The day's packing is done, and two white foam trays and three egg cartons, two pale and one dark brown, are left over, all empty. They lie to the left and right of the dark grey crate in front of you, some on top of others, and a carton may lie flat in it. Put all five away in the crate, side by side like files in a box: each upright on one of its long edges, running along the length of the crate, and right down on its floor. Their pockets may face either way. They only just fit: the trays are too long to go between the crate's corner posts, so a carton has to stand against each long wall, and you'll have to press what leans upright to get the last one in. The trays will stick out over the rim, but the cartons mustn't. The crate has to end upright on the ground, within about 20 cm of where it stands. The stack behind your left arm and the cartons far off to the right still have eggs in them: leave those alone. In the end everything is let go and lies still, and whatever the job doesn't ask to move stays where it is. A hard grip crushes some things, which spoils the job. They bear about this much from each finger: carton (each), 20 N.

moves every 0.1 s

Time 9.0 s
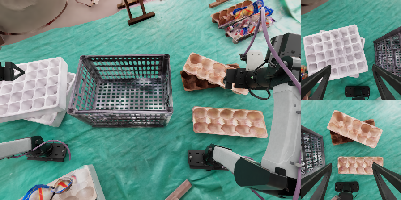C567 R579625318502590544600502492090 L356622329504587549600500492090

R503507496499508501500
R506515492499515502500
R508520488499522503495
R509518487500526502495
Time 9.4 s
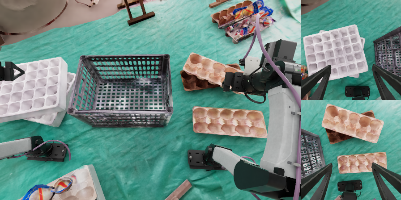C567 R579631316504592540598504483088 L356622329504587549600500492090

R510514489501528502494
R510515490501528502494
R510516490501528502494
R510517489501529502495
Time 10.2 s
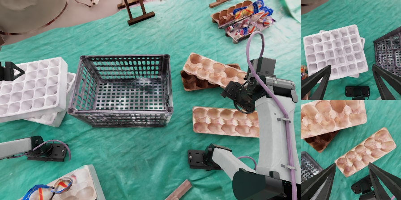C567 R583646307519594528574505433072 L356622329504587549600500492090

R509521486501529501495
R509522485501529500500
R509522485501529500495
R509523486501529499500
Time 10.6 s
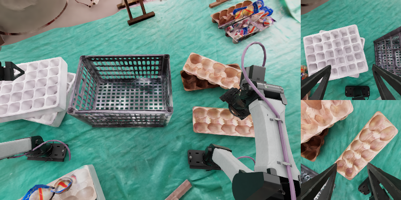C567 R585655302523595519554504416066 L356622329504587549600500492090

R509524486501529499494
R509526486501529499500
R510525487501529498494
R510526487501529498500
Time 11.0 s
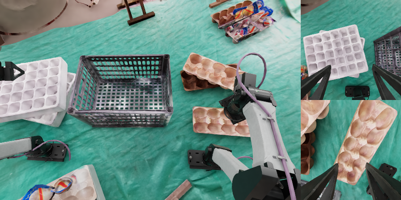C567 R586664298526596512534502406060 L356622329504587549600500492090

R509517491501522498500
R508516492500521498500
R509515493500519497500
R509517492499519498500
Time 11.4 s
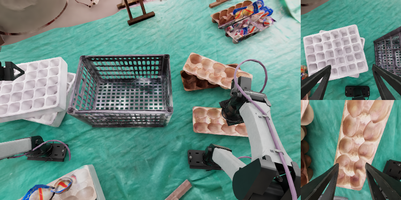C567 R587671296528596506513503401059 L356622329504587549600500492090

R508513492499515498500
R508509494499513497495
R507508494499511497495
R506509493498511498495
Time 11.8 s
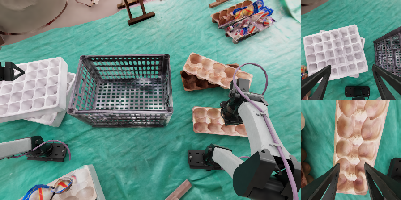C567 R588674296529596505503504400054 L356622329504587549600500492090

R506509492498511498500
R506509492498510498500
R506509492498510498500
R506507493497509498500
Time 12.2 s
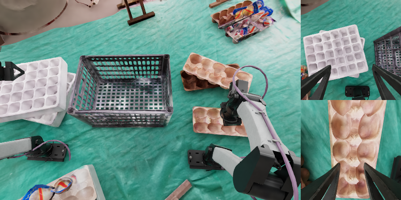C567 R589677295529596502494504400052 L356622329504587549600500492090

R505504494497506498500
R504502494497504497500
R504500493498503497500
R504500493497503497500
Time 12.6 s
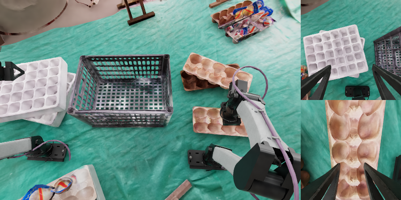C567 R589678296529596501491504400052 L356622329504587549600500492090

R504500493497502498500
R503499494497502498500
R501500494
R500500495
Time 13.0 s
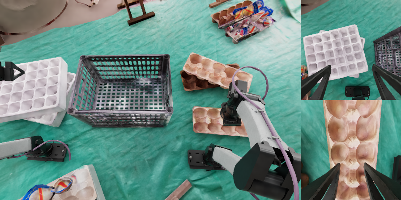C567 R590678295531595500489503401052 L356622329504587549600500492090

R500500497
hold
hold
hold
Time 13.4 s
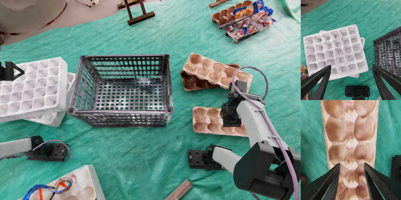C567 R590678294531595497489501401052 L356622329504587549600500492090

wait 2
R504512501
R508524501
R507523501
R508523503
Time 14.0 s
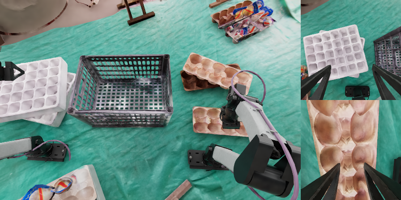C567 R591684292530595494487498401052 L356622329504587549600500492090

R509519508504497499500
R509521507504497499500
R507519507503497500500
R506516508503497500500
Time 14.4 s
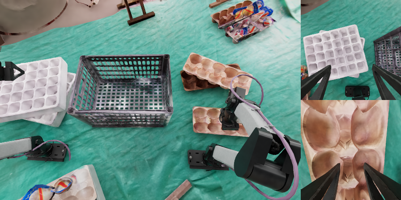C567 R593690291531595495487499401052 L356622329504587549600500492090

R506513509504497500500
R504512507503497500500
R503509506503497500500
R502509506503497500500
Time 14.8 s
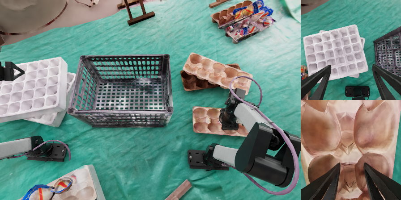C567 R595693292531595496487500401052 L356622329504587549600500492090

R503509505502498500500
R503510504
R502508504
R501505503502498501500
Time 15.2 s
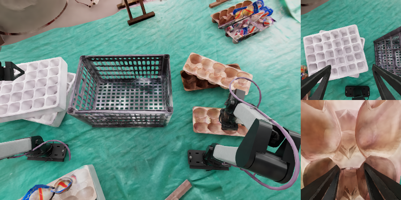C567 R596695293531595496487500401052 L356622329504587549600500492090

R500502503502498501495
R500502502502498501495
R499502503502497501494
R499502503502498501494
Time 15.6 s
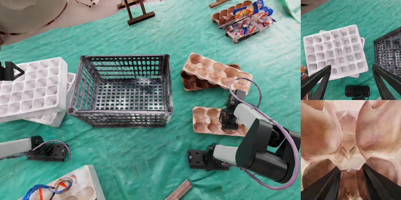C567 R596695293532595496487500401047 L356622329504587549600500492090

R498501503502498501494
R499500503502499501494
R499500502501499501494
R499499501501500500494
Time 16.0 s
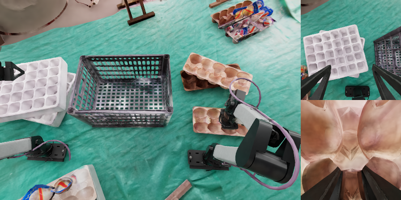C567 R596696293531595498489501401037 L356622329504587549600500492090

R500499501500500500494
R500499500500500500494
R500499500500500500494
R500499500500500500494
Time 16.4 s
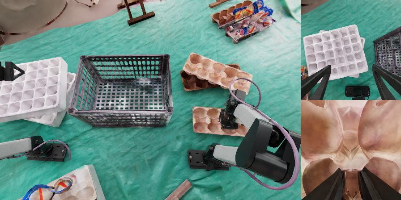C567 R596696293531595498489502401029 L356622329504587549600500492090

R500499500500500500494
R500500500500500500494
R500500500500500500495
R500500500500500500495
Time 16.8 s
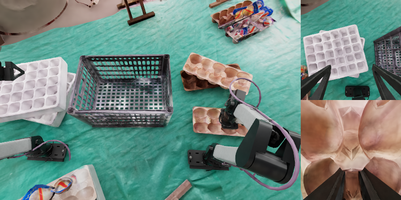C567 R596696293531595498489502401027 L356622329504587549600500492090

R500500500500500500507
hold
hold
hold
R500485500 L509494500502506501500
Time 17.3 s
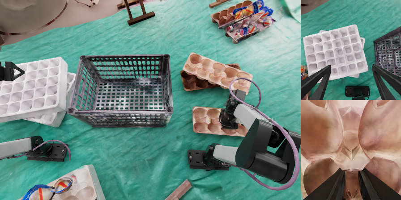C567 R596696293531595498489502401027 L356622329504587549600500492090

R499470501501499500500 L518488500504512502500
R499464502 L521485499505514502500
R498458505502497501500 L523481498507516502500
R494460503501495503500 L524477497508517502500
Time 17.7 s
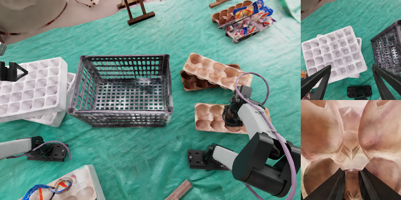C567 R596686295532595503490506401027 L361621330507587549598502482090

R492459502501493504500 L526474497509519502500
R489457505502491505500 L527474496509519501500
R486457506503489505500 L526476495509519501500
R483458508504488506500 L527477494508519501500
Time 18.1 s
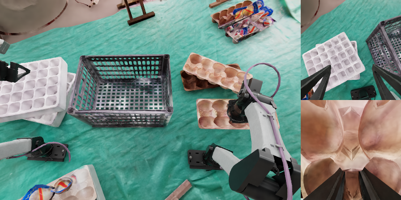C567 R595672298529595509496511401027 L367617330514584553594506467090

R485470505503490505500 L521480495507515501500
R483471507503489505500 L522479495507515501495
R480470510504487505500 L523480495507516501495
R478463514506485505500 L526479494508518501500
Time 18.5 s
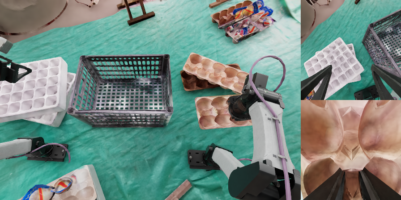C567 R590663299523596515506514401027 L373613330519581555588510454085

R475460517509483505500 L528478494509520501500
R472461516509482505500 L529477494509521501500
R473467514507483505500 L527477494509520501500
R471468514507482505500 L528476494509520501500
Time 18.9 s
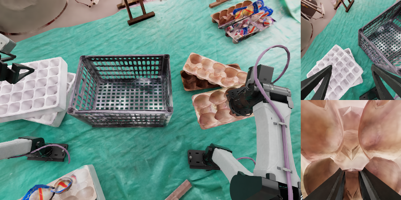C567 R582650305515595528523525406027 L380608329529578556577516439085

R469468515507481505500 L530479494509521501500
R472472514507483505500 L527482494507519501500
R470472514508482505500 L528482495508520501500
R467473514508481505500 L530481495509521501500
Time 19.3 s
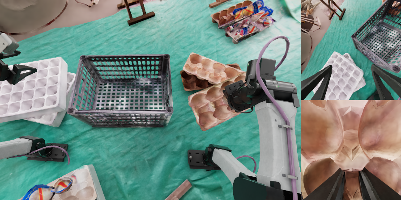C567 R574642308505593536537532413027 L387604328537575555565522427085

R470476514507482504500 L527483495508519501500
R468474514507481505500 L529481494509520501495
R466475514507481505500 L530480495509521501495
R469479513506483505500 L527481495509519500500
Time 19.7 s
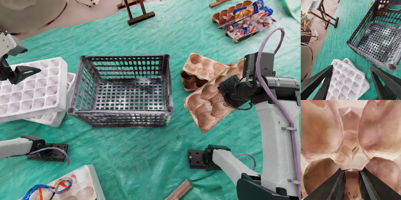C567 R564634311494590542551539423027 L395601327545573552550528418081

R466479513506481505500 L528482494509520500500
R463479512506480505500 L531482492510521500500
R468481511506482505500 L528482494509519499500
R465480510506481505500 L530481494510520499500
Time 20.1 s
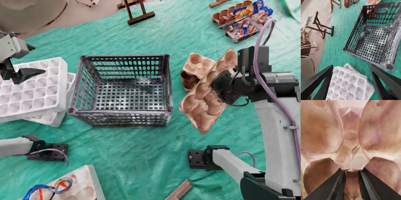C567 R555630313484588544562544434027 L402599326551571549536533413081

R462480509506480505500 L531480493511521500500
R466482509506482505500 L529481493510519499500
R463482508506481505500 L530481492510520499500
R461482506506480505500 L532482491511521499500
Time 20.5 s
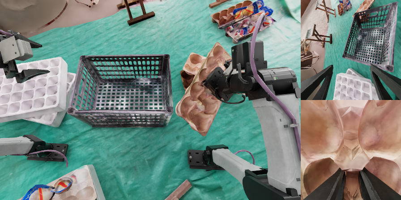C567 R545625314472586543571548449027 L410596325558569544519541411081

R464483506506482505500 L528483492509519499500
R462483505506481506500 L530484491510520499495
R460483503506479506500 L531483490511521499495
R464484504505482505500 L528485489509519498500
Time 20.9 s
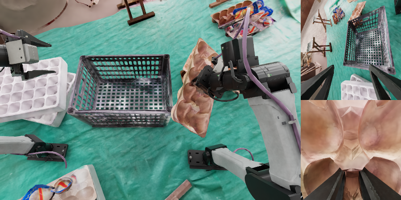C567 R536622313463584540577552463027 L417594323564567538504546412076

R461484502505481505500 L530485489510520498500
R458485500505479506500 L532485489511521498500
R463487500505482505500 L529486489510519498500
R461487499505481506500 L530486489510520498500
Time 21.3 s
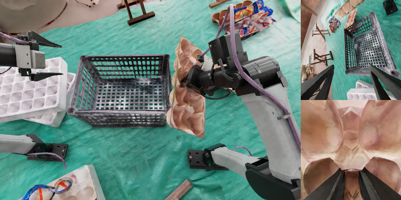C567 R525619312453582534581555479027 L425592321569566531488553416076

R458487498505479506500 L531487488511521498500
R462487499505482506500 L528487488510519497500
R459488498505480507500 L530489487510520497495
R456488496505479507500 L532489486510521497495
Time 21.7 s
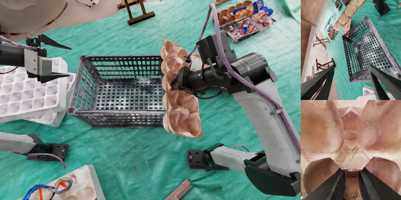C567 R515618309446580524582557495027 L434592319573564523472559424073

R460487498506481507500 L529489487509519497500
R457488496506480508500 L530491487510520497500
R455489495505479508500 L530492486510521497500
R458489495505481508500 L528491487510519497500
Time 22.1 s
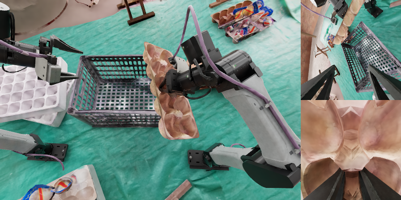C567 R504618306439578514580559512027 L443592316576563515459564435072

R455490495505480508500 L530493486510520496500
R453492493505480508500 L531495486510520497500
R456491493505481508500 L528494486509519496500
R467491498504487508500 L531496487510520496500
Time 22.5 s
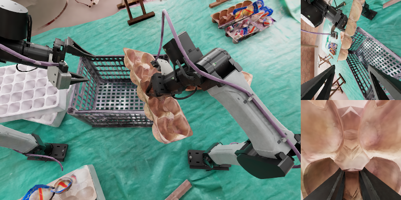C567 R494618302436577504575561526027 L451593314577563507449569448072

R481491502503493507500 L529499487509519497500
R487489504503496507500 L529498487509519496500
R488490504503496506500 L521495489507514496500
R488490504503497506500 L517495491506513496495
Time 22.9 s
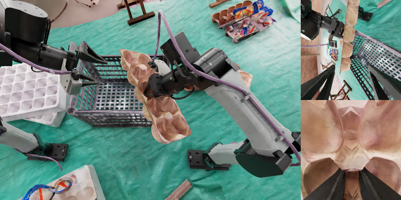C567 R492618302435576502573562528027 L459595312578563501442571460071

R489490505503497506500 L515494491505512496495
R490492504503497505500 L516495491505512496500
R493496503502498503500 L515498490503511497500
R496499502 L513498491503510497500
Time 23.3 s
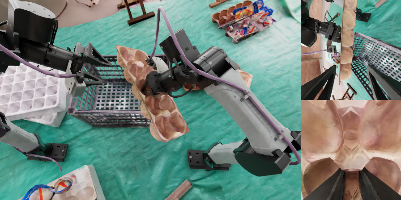C567 R490616303432573503570565531027 L462596312578563498440573467067

L513496491503509496500
L512496491503509496500
L513496491503509496500
L511496493501508497500
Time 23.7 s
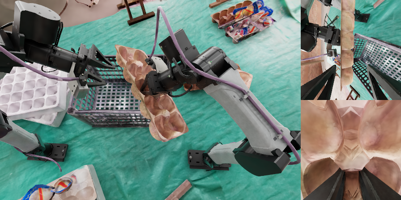C567 R489616303431572503569565532027 L465597311578562496439575473067

L508496494500506497500
L505494494500505497500
L502495492499504497500
L502495492499504497500
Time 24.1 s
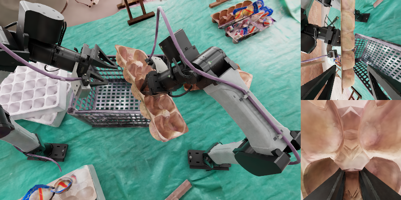C567 R489616303431572503569565532027 L466597311578562495439575475067

L502495493499504497500
L502494493499504498500
L501495494500503498500
L500496496
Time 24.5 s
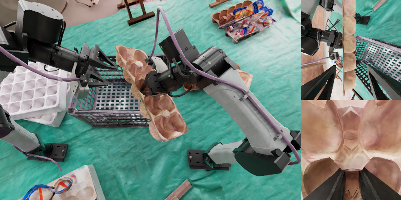C567 R489616303431572503569565532027 L467596309579560492440576477067

hold
hold
hold
hold
L511508500
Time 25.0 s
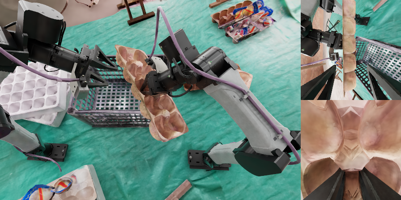C567 R489616303431572503569565532027 L467596309579560492440576477067

L521514499
L519513500
L520512503500497500500
L520513508500495500500
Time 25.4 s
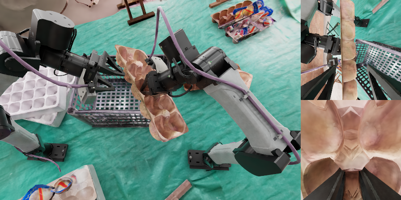C567 R489616303431572503569565532027 L472599306580559489440577479067

L521515509500495501500
L521517508500495502500
L518516509500495502500
L515516510499495502500
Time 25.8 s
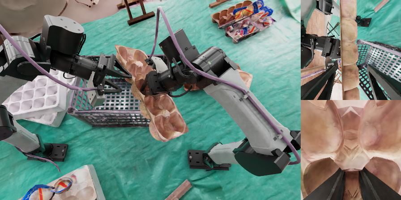C567 R489616303431572503569565532027 L477601306580559489440578480067

L513515510499495502500
L512513510499495502500
L512514509499496503500
L512515508499496503500
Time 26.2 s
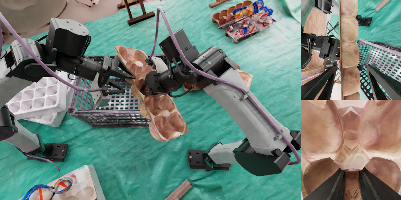C567 R489616303431572503569565531027 L479603306580559489440577479067

L512514508499496503500
L509510508500495502500
L507507508500495501500
L505506508500496501495
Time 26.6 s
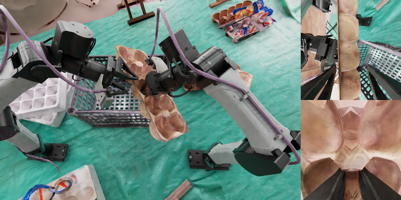C567 R490616303431573503569565531027 L481604306580559490440577479066

L504507508499496502495
L503507507499496502494
L503507507499496502494
L503506507500496502494
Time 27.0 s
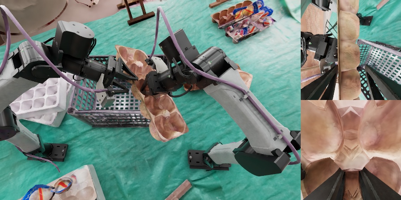C567 R490616303431573503569565531027 L481605307580560491440577478057

L503506505500497501494
L502504503500499501494
L501501501500500500494
L500500500500500500494
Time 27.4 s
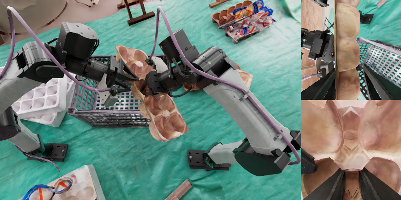C567 R490616303431573503569565531027 L482607308579561492439576476049

L500499499500500500494
L499498499500500500494
L499499499500500500494
L498499499500500500494
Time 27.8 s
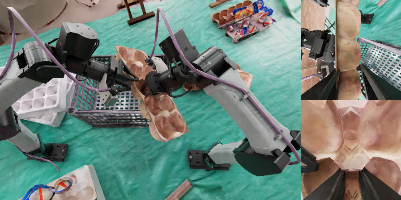C567 R490616303431573503570565531027 L482606308579560493440576477043

L498499499500500500495
L498499499500500500495
L498499499500500500507
hold
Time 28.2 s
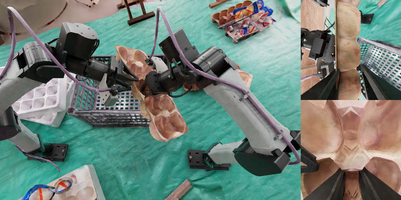C567 R490616303431573503570565531027 L482606308579560493440576477043

hold
hold
hold
hold
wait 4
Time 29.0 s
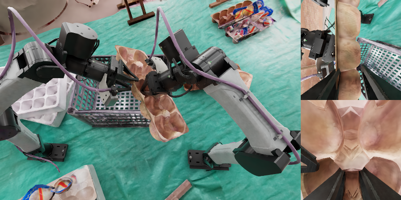C567 R490616303431573503570565531027 L482606308579560493440576477043

hold
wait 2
R500499500500500500525
R500499500500500500525
R500499500500500500515
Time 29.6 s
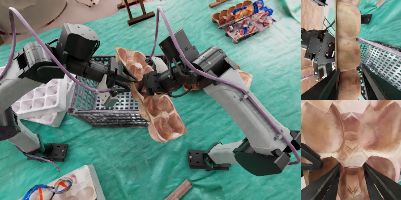C567 R490616303431573503570565532051 L481608308578562492438575476043

L502495501
L502494501
L502495501
L502495501
L502495501
